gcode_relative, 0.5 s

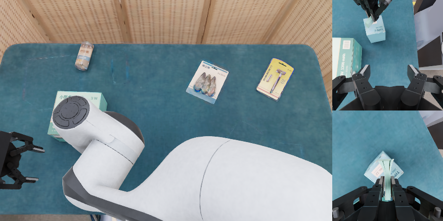R 363 198 146, -5 3 -100, -86 50 6, 11. L 306 363 216, 2 -42 -90, -100 -6 0, 67. Camera 243 8 859, 37 2 -93, 8 -100 1

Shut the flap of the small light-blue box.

T1 G91 G1 X0.0 Y0.6 Z-2.0 A0.0 B0.1 C0.0 S0.0
T2 G91 G1 X-0.2 Y0.7 Z0.1 A0.0 B0.0 C0.1 S67.6
